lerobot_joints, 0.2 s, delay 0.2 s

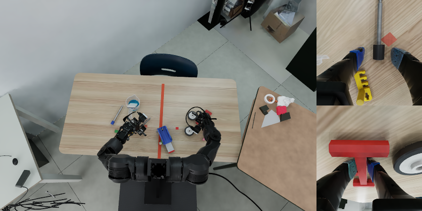R joints 46 31 -79 31 -75 26 29, 336 -290 13, 20 -15 -97, 58 81 0, 13. L joints -21 -30 49 65 -31 -14 35, 295 122 22, 32 -29 -90, -68 -73 -1, 40. Camera -41 -6 1324, 35 1 -94, 2 -100 -1
{"right_j1.pos": 45.5, "right_j2.pos": 30.7, "right_j3.pos": -79.3, "right_j4.pos": 30.9, "right_j5.pos": -74.5, "right_j6.pos": 26.4, "right_j7.pos": 28.8, "right_grip.pos": 15, "left_j1.pos": -20.7, "left_j2.pos": -30.0, "left_j3.pos": 48.9, "left_j4.pos": 65.2, "left_j5.pos": -31.1, "left_j6.pos": -14.5, "left_j7.pos": 35.2, "left_grip.pos": 44}

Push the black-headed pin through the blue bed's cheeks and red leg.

{"right_j1.pos": 45.5, "right_j2.pos": 30.7, "right_j3.pos": -79.3, "right_j4.pos": 30.9, "right_j5.pos": -74.5, "right_j6.pos": 26.4, "right_j7.pos": 28.8, "right_grip.pos": 0, "left_j1.pos": -21.2, "left_j2.pos": -28.6, "left_j3.pos": 49.3, "left_j4.pos": 63.0, "left_j5.pos": -30.5, "left_j6.pos": -14.7, "left_j7.pos": 34.1, "left_grip.pos": 43}
